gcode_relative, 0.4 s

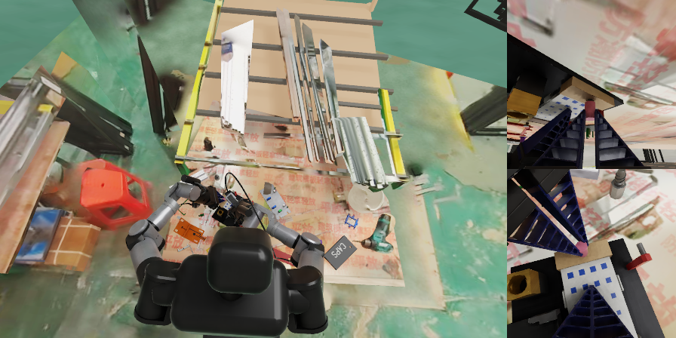R 414 67 29, 44 49 -75, 74 -67 0, 0. L 439 119 45, 15 -47 -87, 95 31 0, 13. Camera 10 -49 1379, 42 1 -91, 5 -100 1

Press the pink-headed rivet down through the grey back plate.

T2 G91 G1 X-0.2 Y0.0 Z2.9 A0.3 B-0.1 C0.0 S0.3
